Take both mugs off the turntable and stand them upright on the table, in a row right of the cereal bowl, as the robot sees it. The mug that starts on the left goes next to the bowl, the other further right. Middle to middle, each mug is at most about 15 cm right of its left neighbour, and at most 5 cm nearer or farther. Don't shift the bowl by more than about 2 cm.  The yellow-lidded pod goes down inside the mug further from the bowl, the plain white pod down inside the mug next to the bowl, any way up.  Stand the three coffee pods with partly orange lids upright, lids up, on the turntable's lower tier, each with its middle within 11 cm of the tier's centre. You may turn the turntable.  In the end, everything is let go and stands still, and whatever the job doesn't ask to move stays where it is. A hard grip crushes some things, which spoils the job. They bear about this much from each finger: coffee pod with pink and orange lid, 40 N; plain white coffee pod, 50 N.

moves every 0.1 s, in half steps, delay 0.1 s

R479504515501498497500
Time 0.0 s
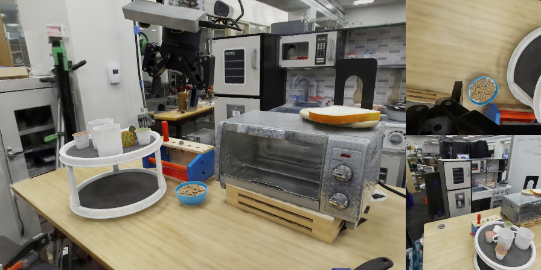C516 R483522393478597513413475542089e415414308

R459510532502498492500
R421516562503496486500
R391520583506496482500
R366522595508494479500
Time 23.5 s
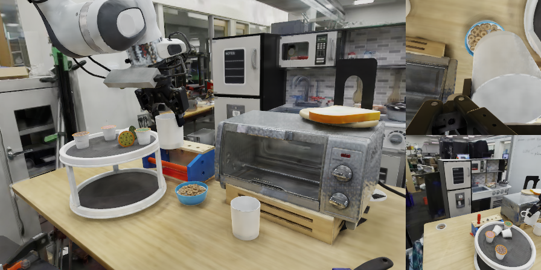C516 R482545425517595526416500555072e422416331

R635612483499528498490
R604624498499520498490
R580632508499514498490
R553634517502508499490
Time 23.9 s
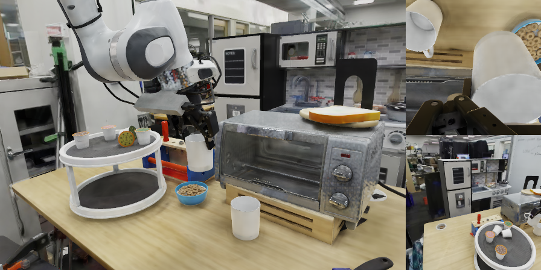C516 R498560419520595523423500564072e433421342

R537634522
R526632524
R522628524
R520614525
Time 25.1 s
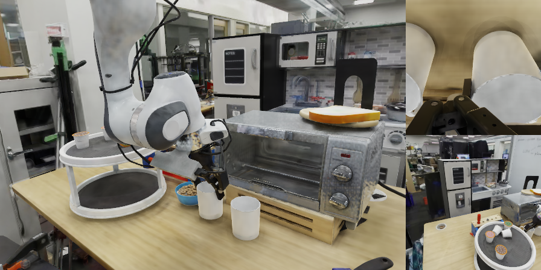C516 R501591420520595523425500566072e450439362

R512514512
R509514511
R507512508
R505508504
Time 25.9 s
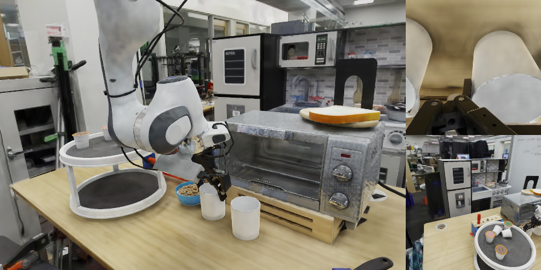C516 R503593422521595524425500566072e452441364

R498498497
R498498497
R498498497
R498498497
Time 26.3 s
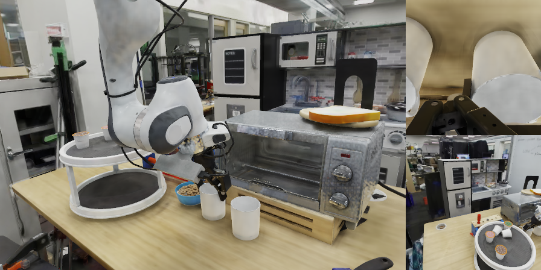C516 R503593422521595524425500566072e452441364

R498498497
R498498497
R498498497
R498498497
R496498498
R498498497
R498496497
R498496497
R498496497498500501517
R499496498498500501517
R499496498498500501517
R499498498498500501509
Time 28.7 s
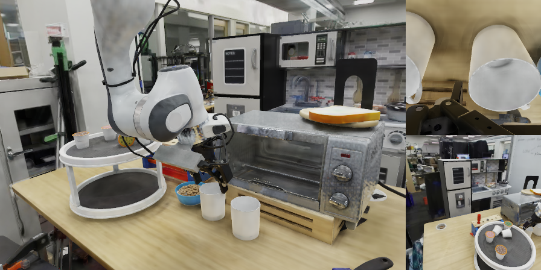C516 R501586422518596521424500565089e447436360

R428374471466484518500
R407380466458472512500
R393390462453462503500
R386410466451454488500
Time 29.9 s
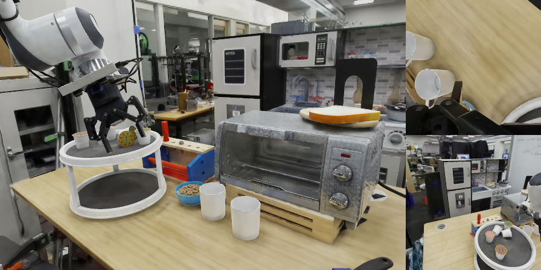C516 R449550411539586467408537488089e416417340

R408466533465440462500
R411474550464440464500
R409484562463438466500
R411496577461438467500
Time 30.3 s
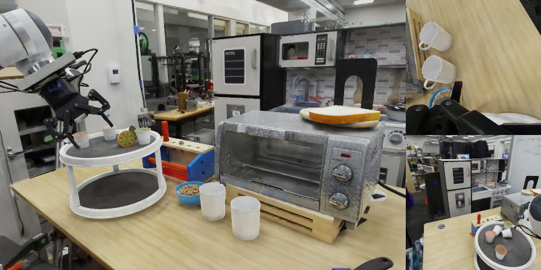C516 R433543411563570468425546453089e410418343

R413504588460436468500
R415512599460438468500
R415516606458438469500
R415522615458438469500
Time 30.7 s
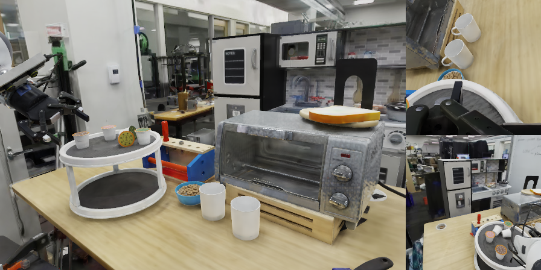C516 R419540417583552479453542422089e403423353

R415526622458438469500
R416532631460438468500
R417536637461438470500
R421540639462440472500
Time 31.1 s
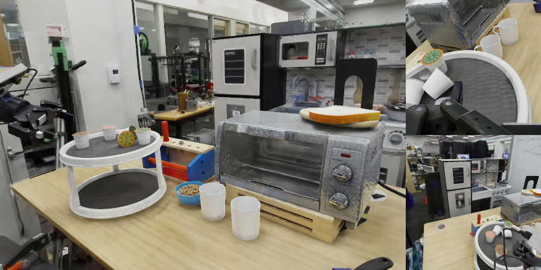C516 R408539431594535498488526404089e395431364

R426542641462442472500
R439540626468450478500
R448538611474460481500
R466534579486474488500
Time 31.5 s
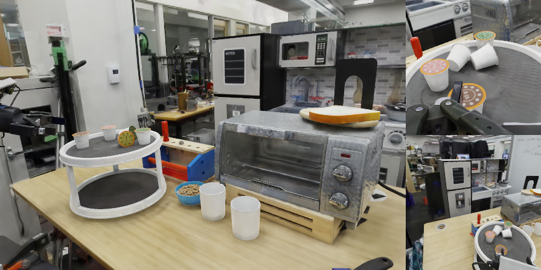C516 R397542448595523521521503402089e388440372

R478528556494484494500
R486524539499492498500
R489522532502494499500
R488520531503494501500
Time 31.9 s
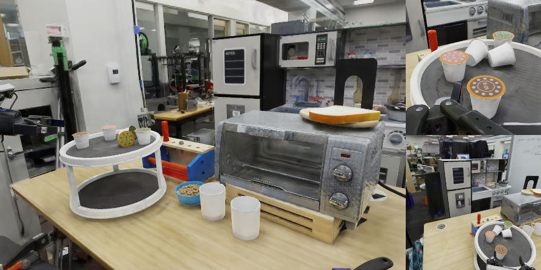C516 R396543451595521524525499403089e387443374

R488522531503494501500
R491522524
R494520518
R497514511
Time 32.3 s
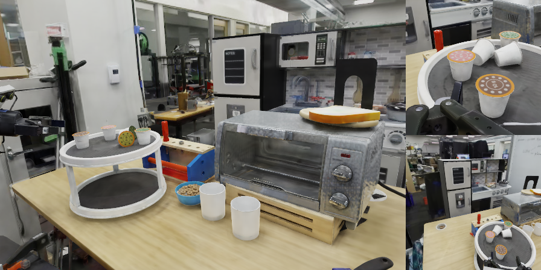C516 R395544454594520526527499404089e386444375

R497508507
hold
hold
hold
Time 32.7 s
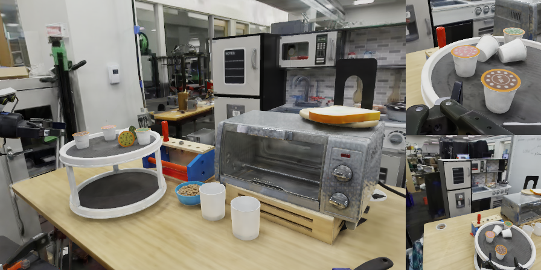C516 R394546455594520527527499404089e386446376

R501498497
R502496496
R502496496
R502496496
R502496496
R502496496
R502496496
R502498496
R501498495
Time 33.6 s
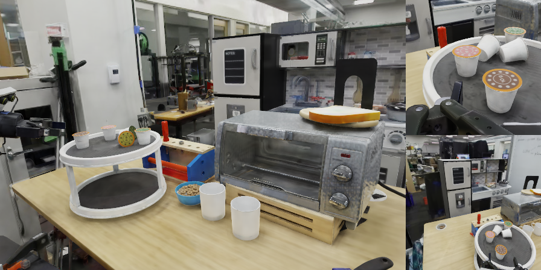C516 R394546456594521527527499404089e386446376

R501500495
R501500495
R502500496
hold
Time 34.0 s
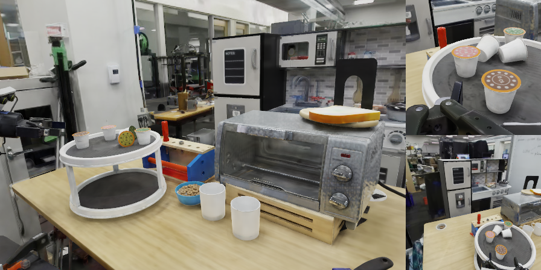C516 R394546455594521527528500404089e386445375

hold
hold
hold
R514516503500502500489
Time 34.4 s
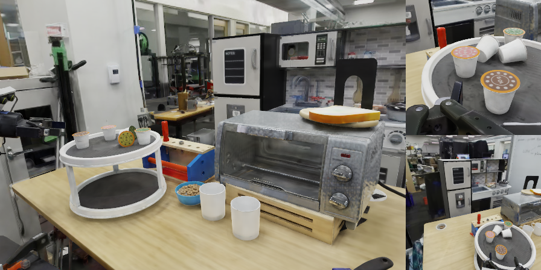C516 R395545455594521527528500404089e386445375

R529530506500502500489
R543536509500500500492
R551540514
R551534518
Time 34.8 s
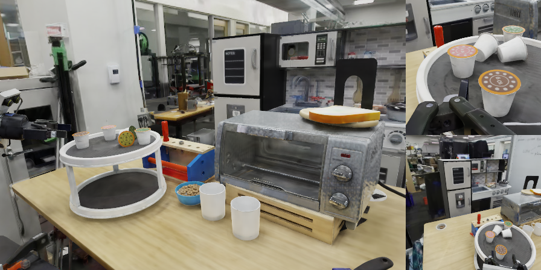C516 R400548455594521526527500404078e387445376

R548528522
R532522518
R516516514
R505514511
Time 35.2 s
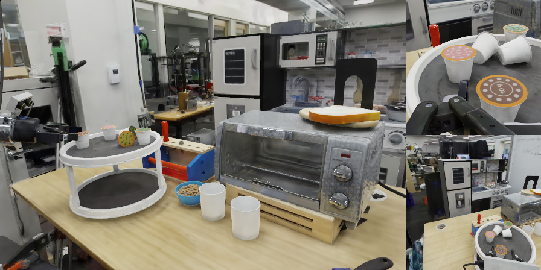C516 R406551457594521526527500404079e389445377

R499512510
R499510510
R500510507
R499510505
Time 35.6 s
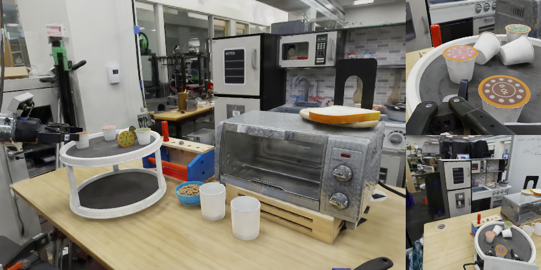C516 R406551457594521527528500404079e389446377

R499508503
R499504503
R498500504
R498496504
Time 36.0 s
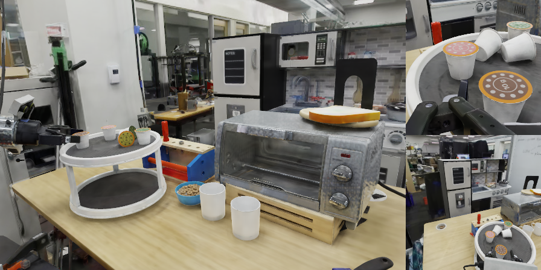C516 R406553457594521528528500404079e390446378

R498496504
hold
hold
hold
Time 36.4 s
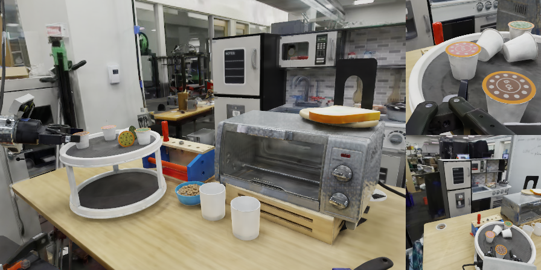C516 R405552458594521528528500404079e390447378

hold
R501498497
hold
hold
hold
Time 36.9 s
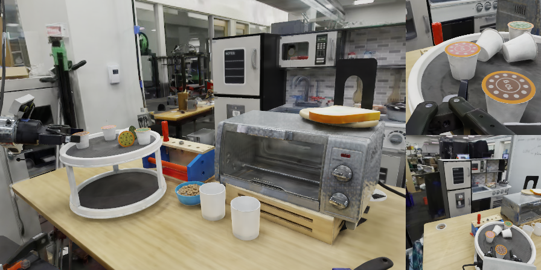C516 R406552458594521527528500404079e390447378

R499498498500502500460
R499498498500502500460
R499498498500500500460
R501500497498500501465
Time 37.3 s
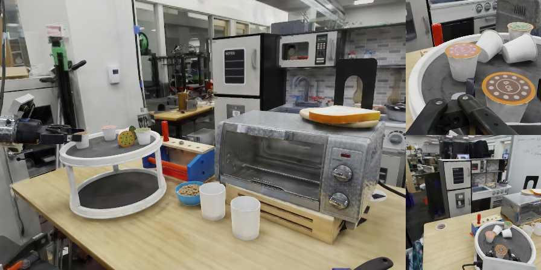C516 R406552458594521527528500404062e390447378

R501500497498500501474
R501500497498500501482
R501500497498500501482
R500470496498500501482
R497438495
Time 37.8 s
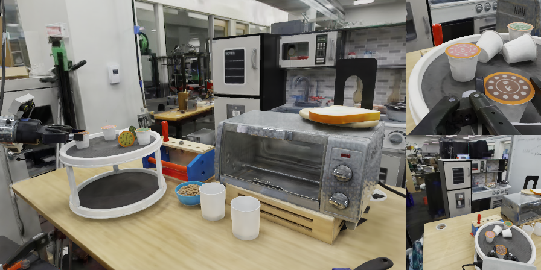C516 R406552458594521527528500404050e390446378

R463422459500484500490
R430414423500468500490
R398440382500452500490
R379466356502440499490
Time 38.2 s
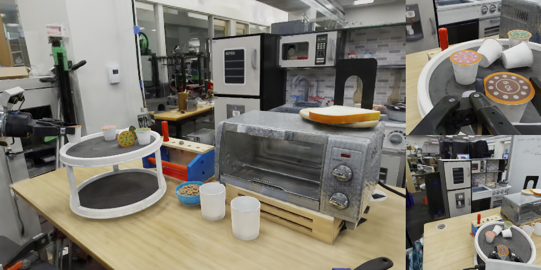C516 R399545454592521533534499406050e389442373

R394526396504464500490
R419578448505492501490
R456614513505522501490
R479636555504544500490
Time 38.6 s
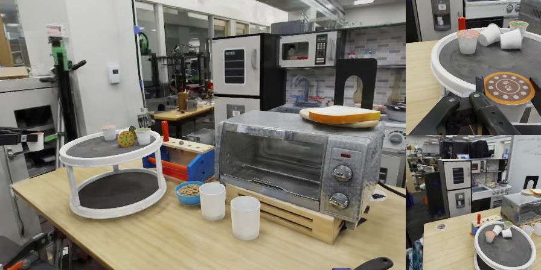C516 R381547439585522548550498413050e383438366

R489644574506554499490
R490646576506558499490
R510638562505562497490
R526626550504566495490
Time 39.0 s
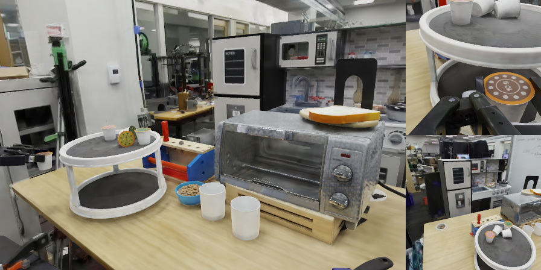C516 R380566447594522527528499404050e376459379

R567602529502566496490
R599580512502564496490
R617556499503550498490
R624538492502536499490
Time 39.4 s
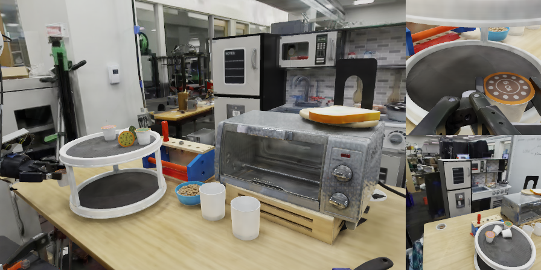C516 R394582450598520493493499400050e377481388

R618526489502522499490
R609522487504510500490
R577530488505502501490
R549536489505498501490
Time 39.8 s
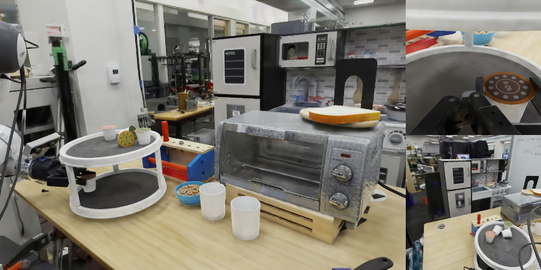C516 R410586449597519483483497401050e383485392

R524522493507496500490
R508512498509496499490
R504506502509496499490
R503502505509496499490
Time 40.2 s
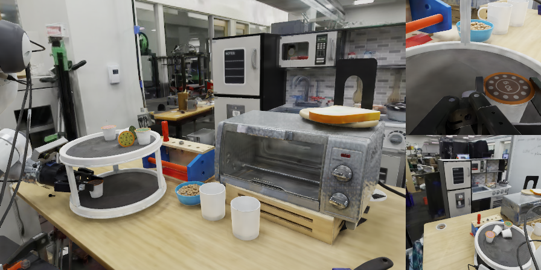C516 R414590447596520482482496402050e385485393

R503502505509496499490
R503502505509496499490
R505500504506496499490
R505498504
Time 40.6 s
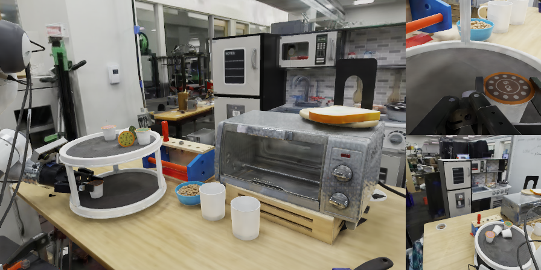C516 R414590447596520482482498402050e385485393

R502498503
R502498503
R502498503
hold
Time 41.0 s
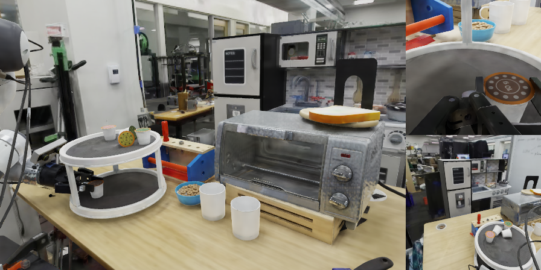C516 R414590447597520484484500401050e384485392

hold
hold
R500498500500500500523
R500498500500500500523
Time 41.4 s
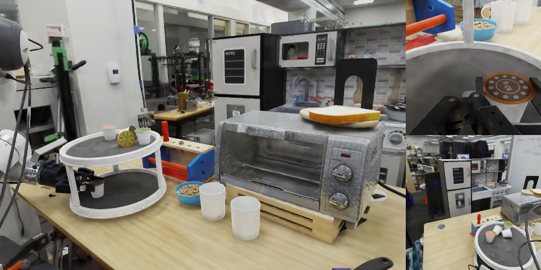C516 R414590448597520485484500401050e384484392

R500498500500500500523
R499496498500500500514
R499496498500502500506
hold
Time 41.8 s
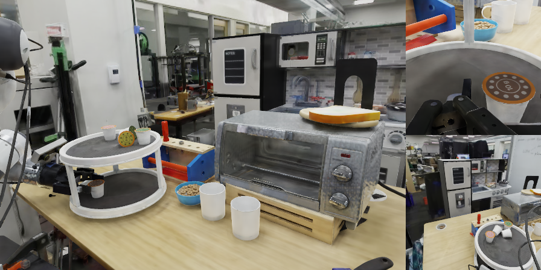C516 R414590448597520485485500401073e384484392

hold
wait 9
R473494502
R446488507500500500500
R400476516500488500500
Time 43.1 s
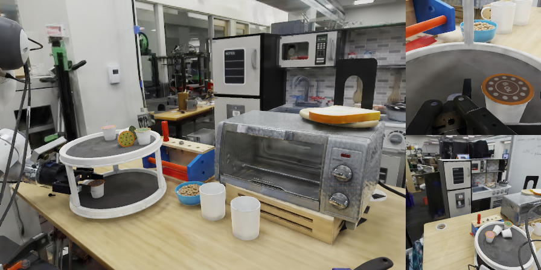C516 R413589448597520485484500401073e384484392

R364464527500476500500
R342444526499458498500
R338424522498446497500
R379402505497438495500
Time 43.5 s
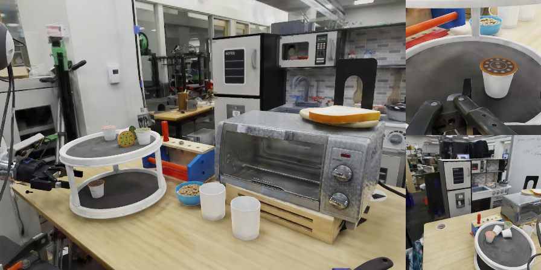C516 R395585450597522495495502400073e377481388

R424388487494438494500
R480380470495440496500
R513380459495442499500
R534376449496440500500
